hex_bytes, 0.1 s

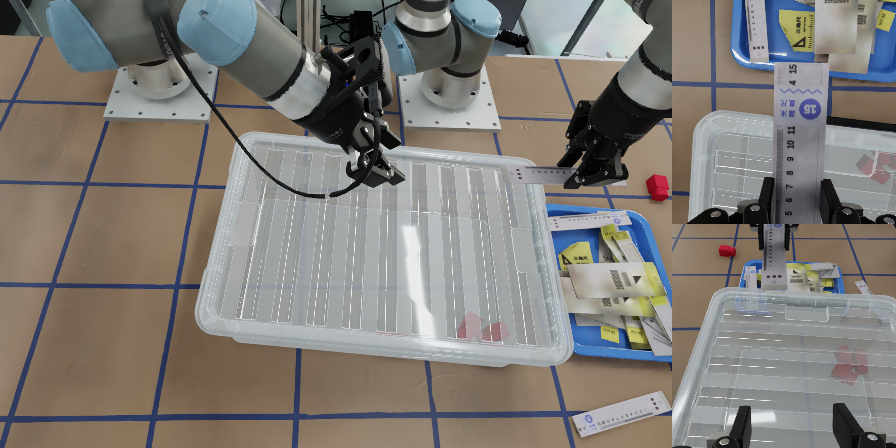R 113 487 382, 70 71 1, 2 0 -100, 59. L 395 522 399, 0 100 1, 1 1 -100, 34. Camera 830, 5 87 49, 100 -6 0

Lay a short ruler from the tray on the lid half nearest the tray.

8D77ED8D2800800800530800800800800800800BD6
